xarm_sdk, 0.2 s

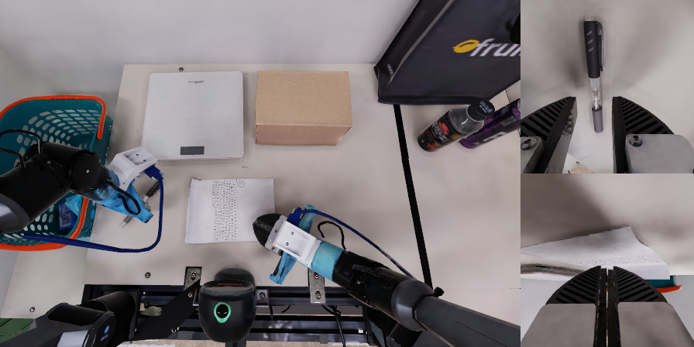R 180 -22 35, 40 73 -56, -88 47 -2, 0. L 226 272 31, -5 9 -99, -59 -80 -4, 34. Camera 141 -24 583, 28 1 -96, 1 -100 -1
right.set_servo_cartesian([179.5, -21.7, 35.3, -178.1, 56.0, -116.4])
right.set_gripper_position(0)
left.set_servo_cartesian([225.9, 272.3, 31.0, -177.6, 5.5, -36.2])
left.set_gripper_position(298)

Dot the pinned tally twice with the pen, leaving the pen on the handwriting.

left.set_servo_cartesian([227.0, 272.4, 24.5, -178.2, 6.3, -35.8])
left.set_gripper_position(309)
